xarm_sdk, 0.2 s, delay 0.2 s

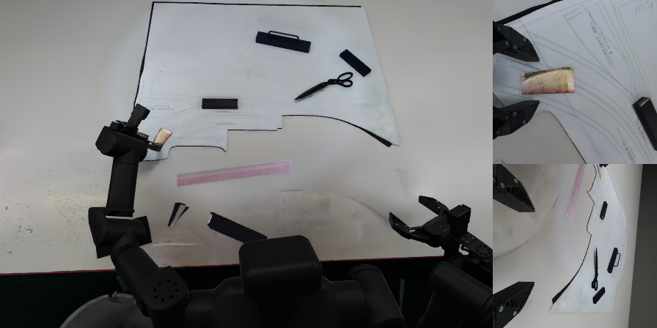R 270 -425 227, 74 35 -57, 42 -91 -2, 108. L 604 414 35, 34 -23 -91, -57 -82 0, 68. Camera 52 52 1141, 37 -1 -93, -4 -100 -1
right.set_servo_cartesian([269.6, -424.6, 227.0, -178.5, -55.5, 23.6])
right.set_gripper_position(850)
left.set_servo_cartesian([604.5, 413.6, 35.1, 179.7, -24.2, -34.3])
left.set_gripper_position(536)

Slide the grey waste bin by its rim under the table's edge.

left.set_servo_cartesian([528.9, 423.6, 73.5, 180.6, -25.8, -30.0])
left.set_gripper_position(597)
